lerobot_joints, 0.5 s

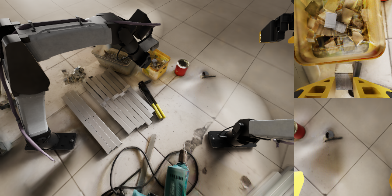R joints -13 76 99 -84 -5 -10, 267 -448 317, 49 -2 -87, -3 -100 1, 94. L joints -50 124 112 -50 1 -1, 343 -8 135, 30 -36 -88, -75 -66 1, 18. Camera -77 -4 552, 47 -2 -88, -1 -100 2
{"right_j1.pos": -12.8, "right_j2.pos": 75.5, "right_j3.pos": 98.7, "right_j4.pos": -84.5, "right_j5.pos": -4.6, "right_j6.pos": -10.2, "right_grip.pos": 100, "left_j1.pos": -49.7, "left_j2.pos": 123.7, "left_j3.pos": 111.8, "left_j4.pos": -50.0, "left_j5.pos": 0.7, "left_j6.pos": -1.2, "left_grip.pos": 19}

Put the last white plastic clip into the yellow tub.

{"right_j1.pos": -12.8, "right_j2.pos": 75.5, "right_j3.pos": 98.7, "right_j4.pos": -84.5, "right_j5.pos": -4.6, "right_j6.pos": -10.2, "right_grip.pos": 100, "left_j1.pos": -49.4, "left_j2.pos": 137.3, "left_j3.pos": 133.5, "left_j4.pos": -54.2, "left_j5.pos": 0.5, "left_j6.pos": -0.1, "left_grip.pos": 13}
